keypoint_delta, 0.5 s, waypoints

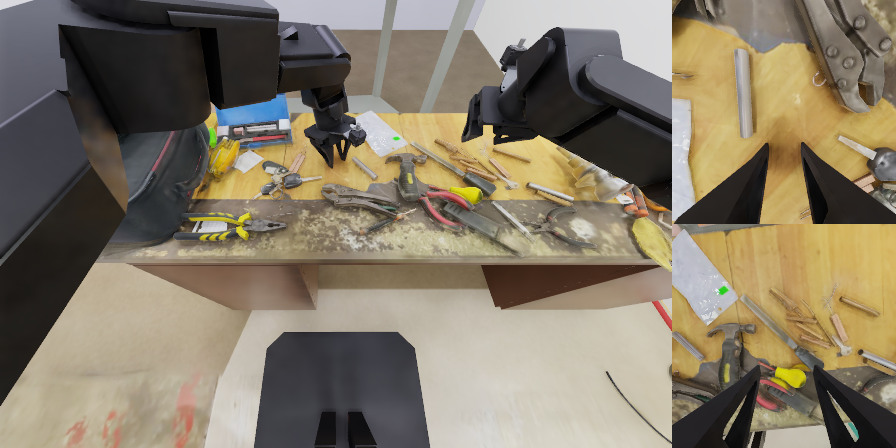R 284 296 366, 4 94 34, 100 0 -10, 59. L 3 405 417, 17 97 -19, -77 1 -64, 36. Base. Camera 418, 0 87 50, 100 0 0

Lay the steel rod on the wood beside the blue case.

R500500501503501498494501499 L508489491503500501497501495 B500500499
